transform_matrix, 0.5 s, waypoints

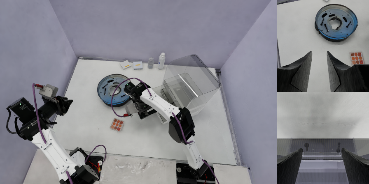R 323 -49 104, 11 -21 -97, 89 46 0, 74. L 240 369 288, 91 -30 -30, -30 -95 2, 28. Camera -83 4 943, 52 4 -86, 8 -100 1
right matrix: -0.450 0.887 0.105 0.323 0.862 0.462 -0.211 -0.049 -0.235 -0.004 -0.972 0.104; gripper: 0.074
left matrix: 0.289 -0.303 0.908 0.240 -0.072 -0.953 -0.295 0.369 0.954 0.020 -0.298 0.288; gripper: 0.028

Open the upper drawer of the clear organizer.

right matrix: -0.444 0.894 0.067 0.305 0.884 0.449 -0.131 -0.010 -0.147 0.001 -0.989 0.104; gripper: 0.086
left matrix: 0.291 -0.303 0.907 0.240 -0.071 -0.953 -0.295 0.368 0.954 0.021 -0.299 0.288; gripper: 0.029
